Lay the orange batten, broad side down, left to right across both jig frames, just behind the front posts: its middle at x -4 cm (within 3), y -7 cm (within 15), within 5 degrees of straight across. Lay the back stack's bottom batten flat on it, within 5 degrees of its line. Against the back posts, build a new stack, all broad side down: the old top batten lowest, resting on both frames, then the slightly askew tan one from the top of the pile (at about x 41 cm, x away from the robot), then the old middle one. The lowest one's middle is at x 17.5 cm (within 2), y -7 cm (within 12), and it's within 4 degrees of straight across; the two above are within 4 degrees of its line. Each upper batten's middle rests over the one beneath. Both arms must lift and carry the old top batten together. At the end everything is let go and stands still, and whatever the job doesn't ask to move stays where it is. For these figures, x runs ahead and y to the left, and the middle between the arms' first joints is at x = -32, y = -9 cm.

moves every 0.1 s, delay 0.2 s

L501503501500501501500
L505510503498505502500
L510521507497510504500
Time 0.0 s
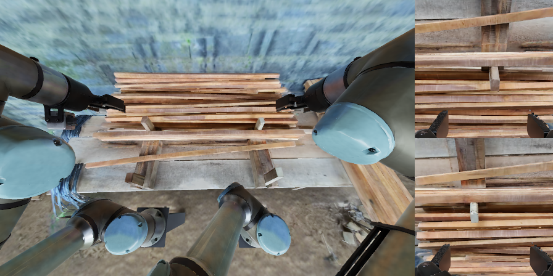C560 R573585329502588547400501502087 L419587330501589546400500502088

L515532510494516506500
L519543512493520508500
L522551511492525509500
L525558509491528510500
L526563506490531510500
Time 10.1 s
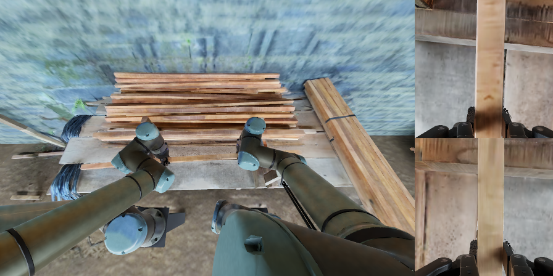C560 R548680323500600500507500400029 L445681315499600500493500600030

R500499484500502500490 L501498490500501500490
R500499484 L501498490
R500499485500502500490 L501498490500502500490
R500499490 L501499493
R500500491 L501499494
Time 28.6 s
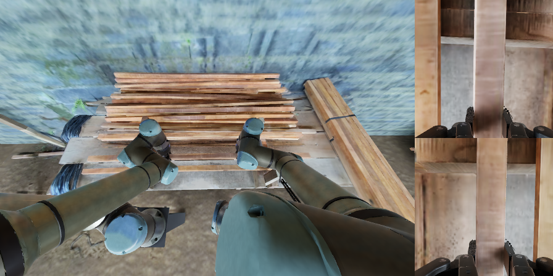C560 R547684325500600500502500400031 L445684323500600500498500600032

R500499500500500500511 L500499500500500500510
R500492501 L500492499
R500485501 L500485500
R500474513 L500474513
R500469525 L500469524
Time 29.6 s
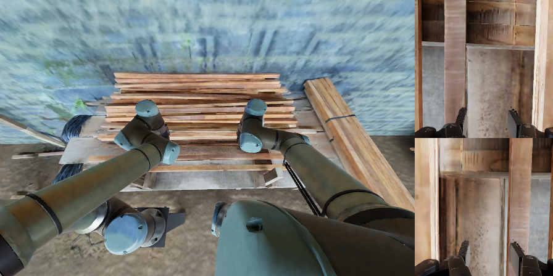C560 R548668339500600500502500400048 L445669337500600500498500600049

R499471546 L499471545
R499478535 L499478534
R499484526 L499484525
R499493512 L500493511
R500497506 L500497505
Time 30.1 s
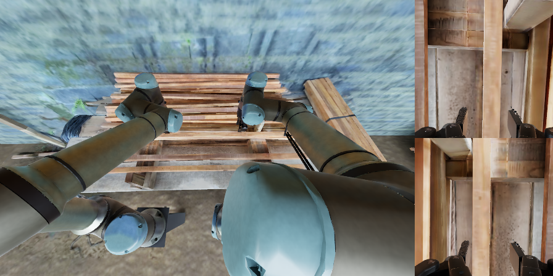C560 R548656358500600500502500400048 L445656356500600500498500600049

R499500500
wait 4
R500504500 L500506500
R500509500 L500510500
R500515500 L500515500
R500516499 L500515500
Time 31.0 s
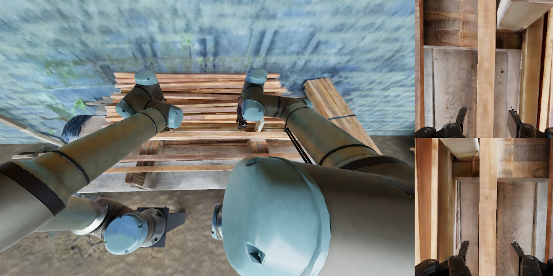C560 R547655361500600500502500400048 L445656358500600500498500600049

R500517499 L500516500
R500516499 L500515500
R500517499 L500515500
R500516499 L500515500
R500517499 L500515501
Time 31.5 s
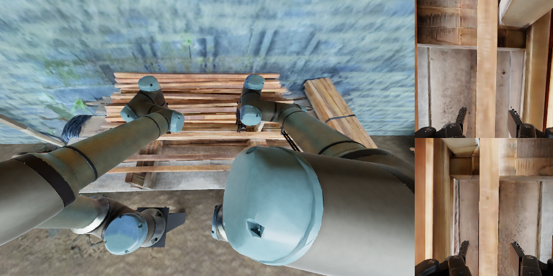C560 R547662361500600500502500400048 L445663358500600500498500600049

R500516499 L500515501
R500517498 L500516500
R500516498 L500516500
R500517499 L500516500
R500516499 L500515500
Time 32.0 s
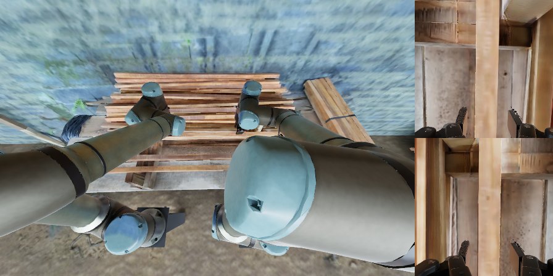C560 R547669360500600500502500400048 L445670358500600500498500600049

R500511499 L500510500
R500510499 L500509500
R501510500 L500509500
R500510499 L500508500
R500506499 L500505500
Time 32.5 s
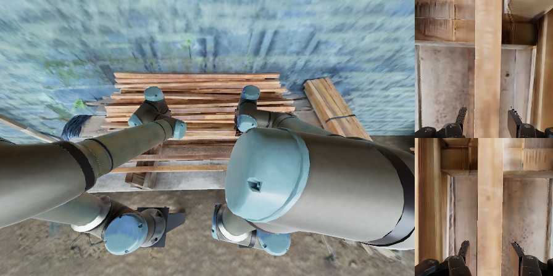C560 R547674360500600500502500400048 L445675358500600500498500600049

R500504499 L500503500
R500504499 L500503500
R500505499 L500503500
R500505499 L500503500
R500505499 L500504500
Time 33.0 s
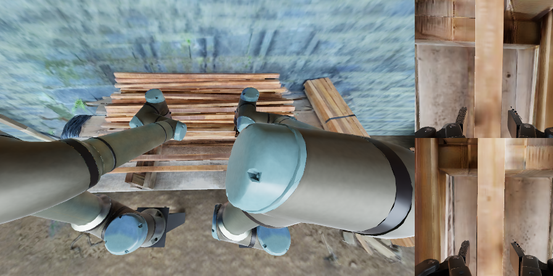C560 R547676360500600500502500400048 L445677358500600500498500600049

R500504499 L500503500
R500504499 L500503500
R500505499 L500504500
R500506499 L500505500
R500507499 L500505500
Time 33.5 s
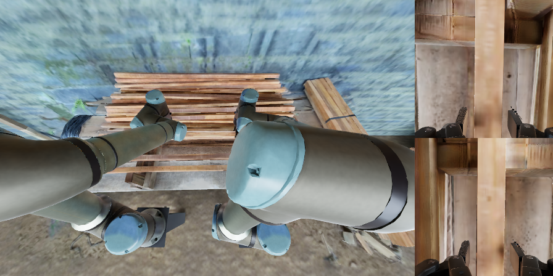C560 R547678360500600500502500400048 L445679358500600500498500600049

R500506499 L500505500
R500504499500500500493 L500503501500500500493
R500502499500500500493 L500501501500500500493
R500500499500500500460 L500498501500500500460
R500499499500500500460 L500498500500500500460
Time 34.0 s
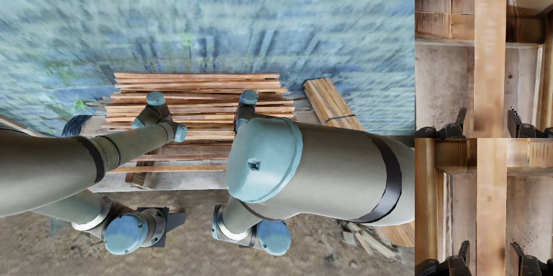C560 R547680360500600500502500400045 L445681358500600500498500600045

R500498499500500500460 L500497501501500500460
R500497500500500500469 L500496501501500500468
R500494499500500500469 L500493500501500500468
R500492499500500500469 L500490500500500500468
R501489499 L500488500
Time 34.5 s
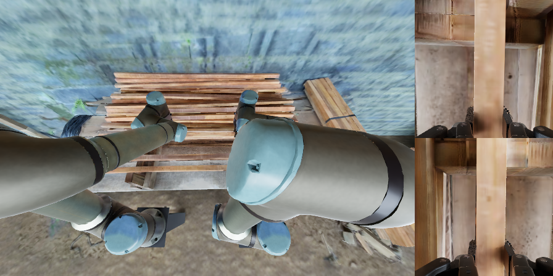C560 R547679360500600500502500400031 L445680358500600500498500600032

R501488500 L501487501
R501491500 L501491500
R501495501 L501495501
L500498501
hold
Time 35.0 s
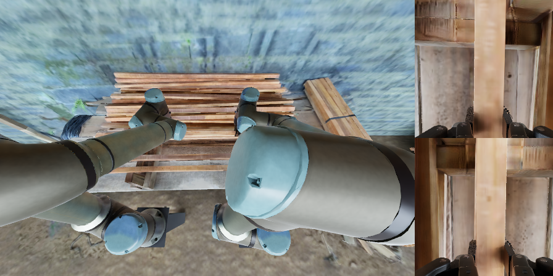C560 R547676360500600500502500400031 L445676358500600499498501600032

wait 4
R500501495 L501499496
R500501490 L501500491
R501502485 L501501486
R501502485 L501501486
R500503484 L501501485
R500503484 L500501485
R500503484 L500501485
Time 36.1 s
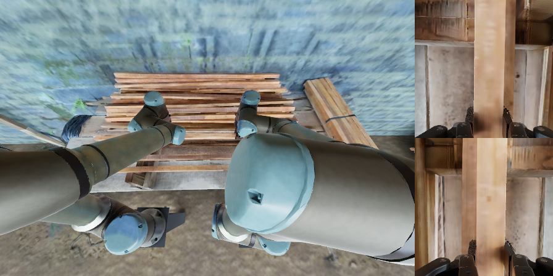C560 R547676355500600500502500400031 L445677353500600500498500600032

R501502485 L501501486
R501502490 L501501491
R501501491 L500500492
R500502491 L500500492
R500502489 L500500490
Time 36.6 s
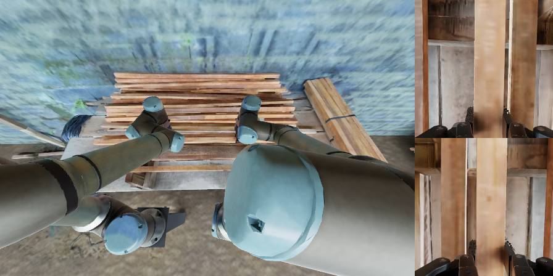C560 R547677349500600500502500400031 L445678347500600500498500600032

R500503490 L500502492
R501504491 L500503493
R501504492 L501503493
R501504493 L501502494
R500504495 L500503496
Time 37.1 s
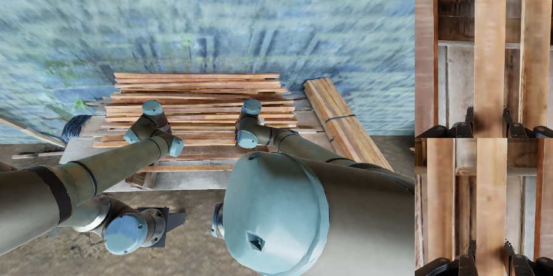C560 R547678345500600500502500400031 L445679343500600499498501600032

R500505496 L500504498
R500505497 L500504498
R500506497 L500504498
R500505497 L500503498
R500505497 L500503499
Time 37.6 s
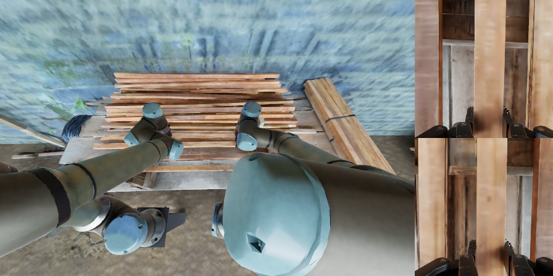C560 R547680343500600500502500400031 L445681341500600500498500600032

R501504497 L500503499
R501504498 L500503499
R500504498 L500503500
R500504499 L500502500
R500504499 L500502500
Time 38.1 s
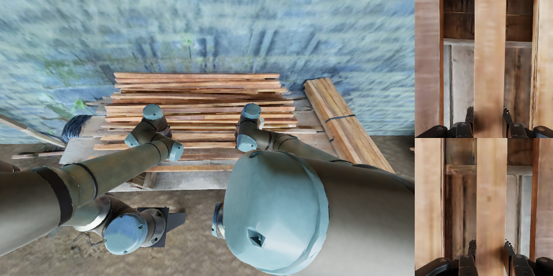C560 R547681342500600500502500400031 L445682340500600500498500600032

R500504499 L500502500
R500504499 L500503500
R500504499 L500503500
R500504499 L500503500
R500504499 L500503500
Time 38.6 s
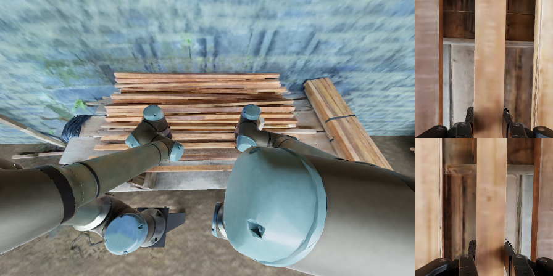C560 R547682342500600500502500400031 L445683340500600500498500600032

R500504499 L500503500
R500504499 L500502500
R500503499
hold
hold
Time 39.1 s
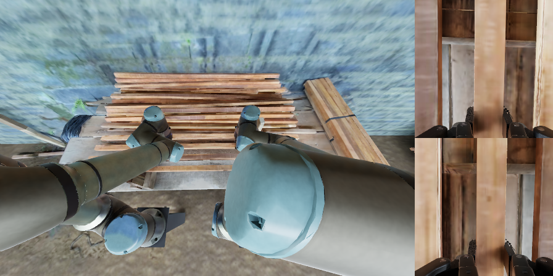C560 R547684342500600500502500400031 L445685340500600500498500600032

hold
R500500499500500500517 L500500501500500500517
R500500499500500500517 L500500501500500500517
R500499499500500500517 L500499501500500500517
R500499500500500500511 L500498500500500500510
R500491500 L500491500
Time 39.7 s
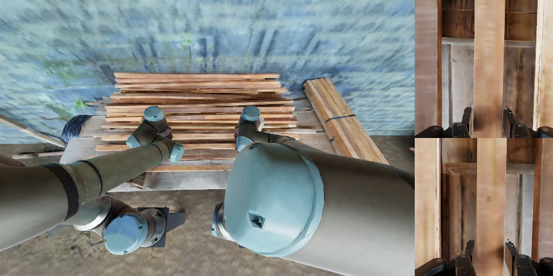C560 R547684342500600500502500400042 L445685340500600500498500600044

R500484501 L500484500
R500473515 L500474514
R500468527 L500469526
R499466540 L500467539
R499469543 L499470541
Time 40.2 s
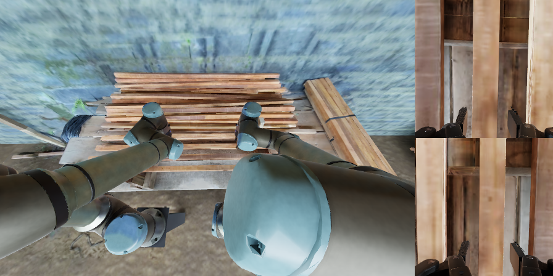C560 R548678344500600500502500400048 L445678343500600500498500600049

R499477537 L499478535
R499483527 L499484527
R499492512 L500493512
R499496506 L500497506
hold
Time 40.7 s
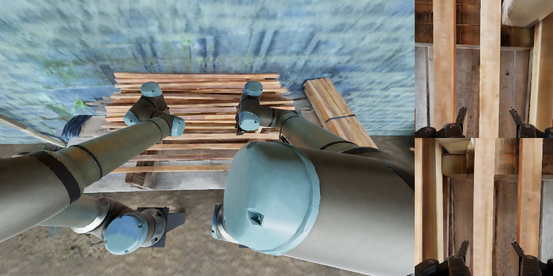C560 R548667359500600500502500400048 L445667358500600500498500600049

hold
R500504501 L500505499
R500509501 L500509499
R500513501 L500513499
R499515499 L500514500
R499515500 L500515500
R499516500 L500515500
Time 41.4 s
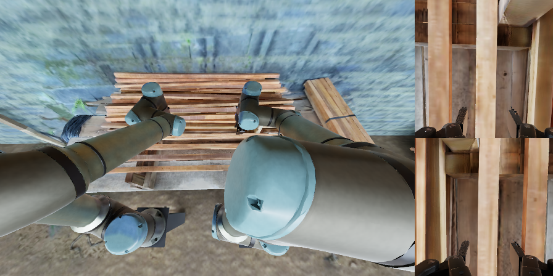C560 R548669360500600500502500400048 L445670358500600500498500600049

R500515500 L500515499
R500515499 L500515499
R500515500 L500515499
R500515500 L500515499
R500510500 L500510499
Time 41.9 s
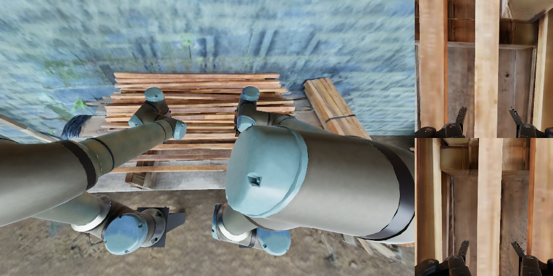C560 R547676361500600500502500400048 L445676359500600500498500600049

R500509499 L500509499
R500509499 L500509500
R500508499 L500509499
R500505500 L500506499
R500503500 L500504499
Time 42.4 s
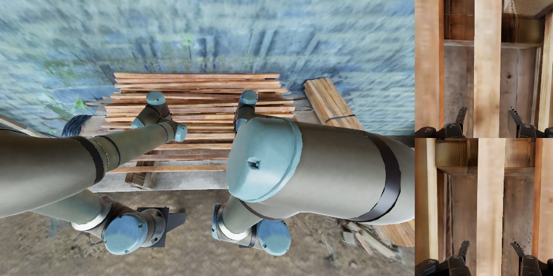C560 R547680361500600500502500400048 L445681359500600500498500600049

R500504500 L500504500
R500504499 L500504500
R500504499 L500504499
R500504499 L500504499
R500504500 L500504499
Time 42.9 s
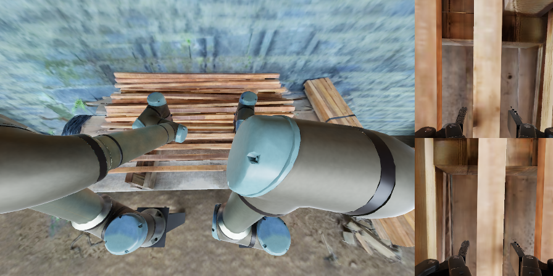C560 R547682361500600500502500400048 L445682359500600500498500600049

R500504500 L500504500
R500505499 L500505499
R500505499 L500505499
R500506499 L500506499
R500505500 L500506500
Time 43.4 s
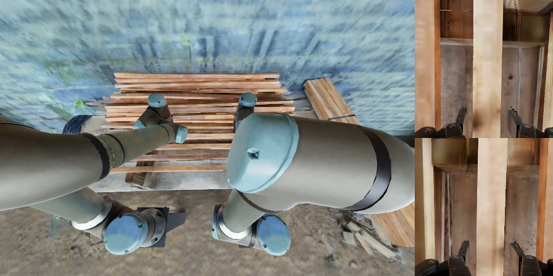C560 R547684361500600500502500400048 L445684359500600500498500600049

R500504500500500500494 L500504499500500500493
R500501500500500500494 L500501499500500500493
R500499499500500500460 L500499499500500500460
R500498499500500500460 L500498500500500499460
R500497499500500500460 L500497500500500500460
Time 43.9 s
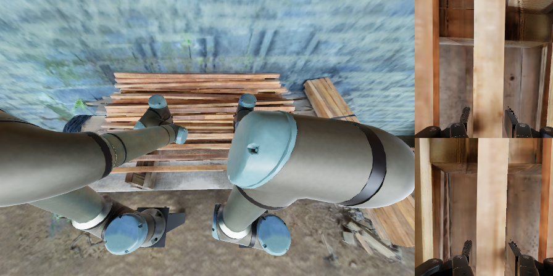C560 R547685361500600500502500400042 L445686358500600500498500600042

R500497500500500500469 L500496500500500500468
R500494500500500500469 L500493500500500500468
R500491500500500500469 L501491500500500500468
R500488499 L501489500
R500488499 L501488499
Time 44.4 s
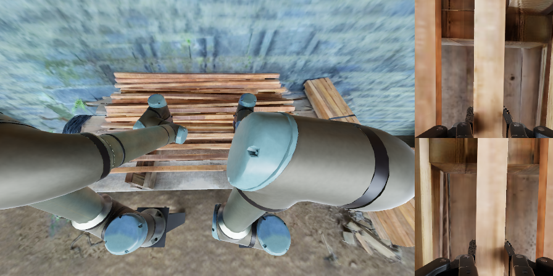C560 R547684360500600500502500400031 L445684358500600499498501600032

R500492500 L501491500
R500496500 L501495500
hold
hold
hold
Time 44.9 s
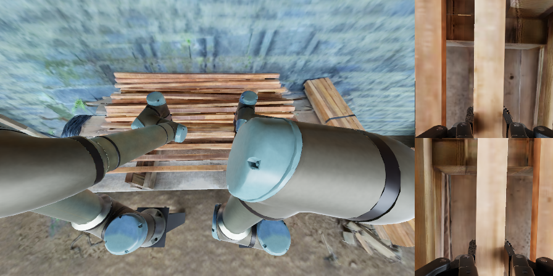C560 R547681360500600500502500400031 L445681358499600499498501600032

R500496495 L501496496
R500493490 L501493490
R500486478 L501486478
R500481470 L501481470
R501475461 L501475461
R501473457 L501472457
R500471454 L501471454
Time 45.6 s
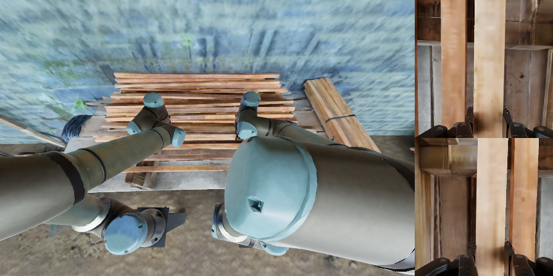C560 R548675352500600500502500400031 L445675350499600500498500600032

R500471454 L501471454
R500473457 L501473457
R501475460 L501475461
R500481470 L501481471
R500486478 L501486478
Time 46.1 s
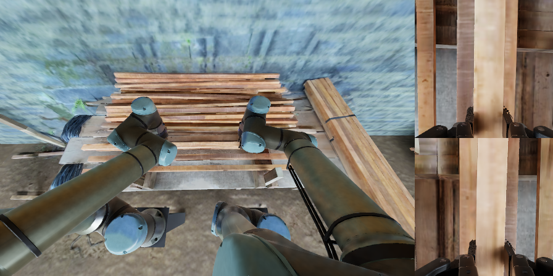C560 R548662332500600500502500400031 L445663330499600500498500600032

R499494489 L500494489
R500498495 L500498495
hold
hold
hold
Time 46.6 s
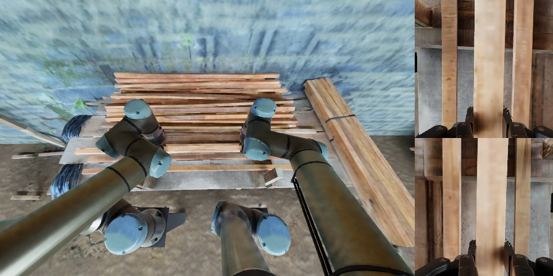C560 R548657325500600500502500400031 L445658323499600500498500600032

R499504496 L500504496
R499508492 L500507492
R500511489 L501510489
R501511489 L501511489
R500511489 L501511489
R500511489 L500511489
R500511489 L501511489
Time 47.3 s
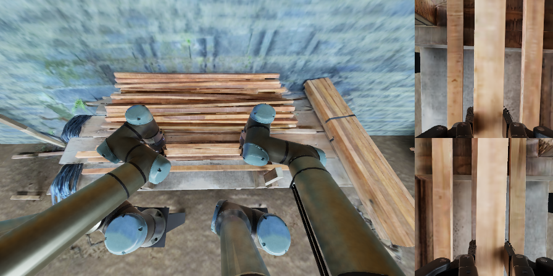C560 R548661321500600500502500400031 L445662319499600499498501600032

R500511489 L501511489
R500510489 L501511488
R500510489 L500510489
R500511489 L501511489
R500511489 L501510489
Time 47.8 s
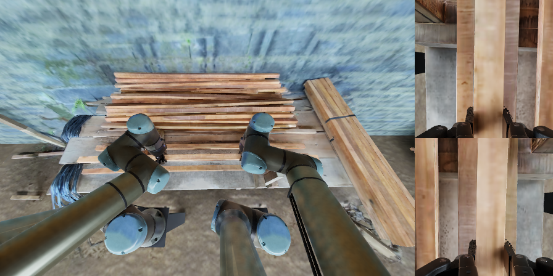C560 R547666316500600500502500400031 L445667313499600499498501600032

R500507493 L501507492
R500506494 L501506494
R500506494 L501506494
R500508493 L500507493
R500507494 L500507494
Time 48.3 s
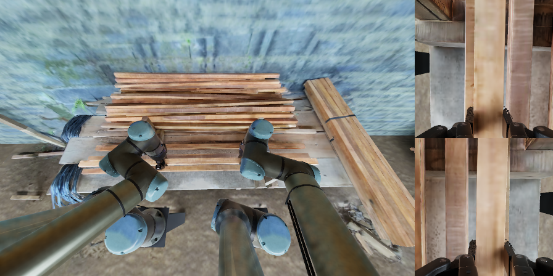C560 R547670312500600500502500400031 L445671309499600499498501600032

R500507495 L501507496
R500507496 L501507496
R500506497 L501506497
R500506497 L500506497
R500506498 L500506498
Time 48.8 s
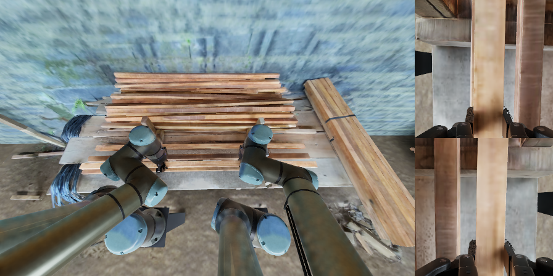C560 R547673309500600500502500400031 L445674307499600500498500600032

R500506498 L500506498
R500505499 L500505499
R500505499 L500504499
R500504499 L500504499
R500504499 L500504499
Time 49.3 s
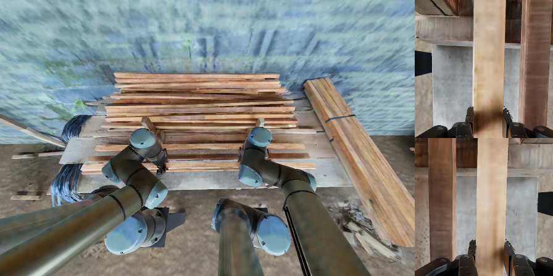C560 R547676308500600500502500400031 L445677306500600500498500600032

R500503499 L500503499
R500503500 L500503500
R500503500 L500503500
R500503500 L501503500
R500503500 L500503500
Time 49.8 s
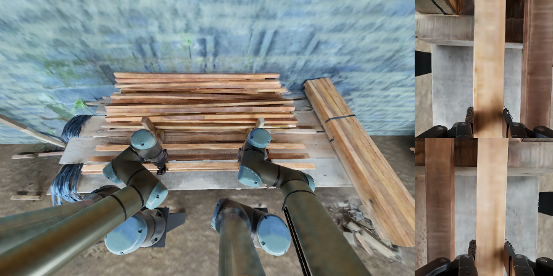C560 R547677308500600500502500400031 L445678306500600500498500600032

R500503500 L500503500
R500503500 L500503500
R500503499 L500502499
R500503500 L500503500
R500503500 L500503500
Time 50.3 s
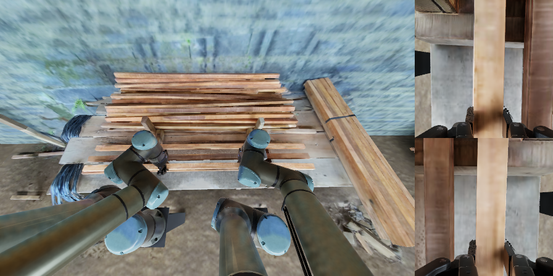C560 R547679308500600500502500400031 L445679306500600500498500600032

R500503500 L500503500
hold
hold
hold
hold
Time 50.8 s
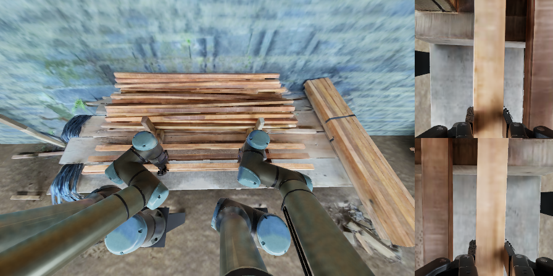C560 R547680308500600500502500400031 L445680306500600500498500600032

hold
R500500500500500500517 L500500500501500500517
R500499500500500500517 L500500500501500500517
R500499500500500500517 L500499500500500500517
R500499500500500500511 L500499500500500500510
R500492501 L500492500
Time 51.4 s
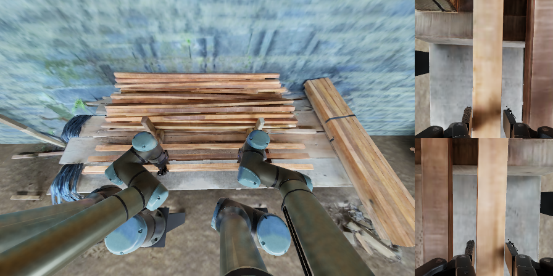C560 R547680308500600500502500400042 L445680306500600500498500600044

R500485501 L500485500
R500474512 L500475512
R500470523 L500470524
R500469535 L499469536
R499472538 L499471539
